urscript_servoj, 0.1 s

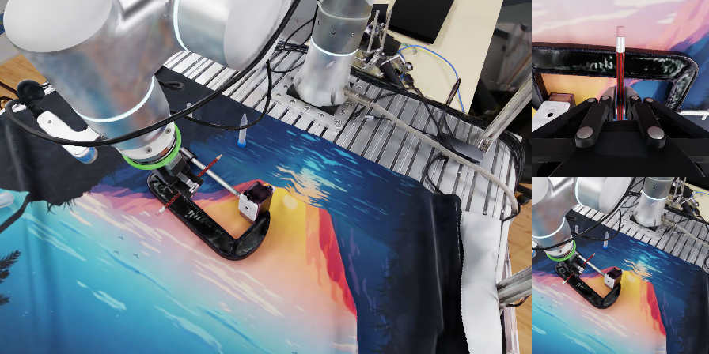R joints 4 -32 -3 98 5 24 7, 533 -77 86, -28 4 -96, -13 -99 -1, 7. Camera 852 202 695, -57 -21 -79, -49 87 12
servoj([0.0671, -0.5557, -0.0478, 1.7148, 0.0838, 0.4158, 0.1195])
rq_move(235)

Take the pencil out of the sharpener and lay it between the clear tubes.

servoj([-0.0011, -0.4307, -0.0371, 1.9698, 0.0481, 0.5608, 0.0386])
rq_move(255)
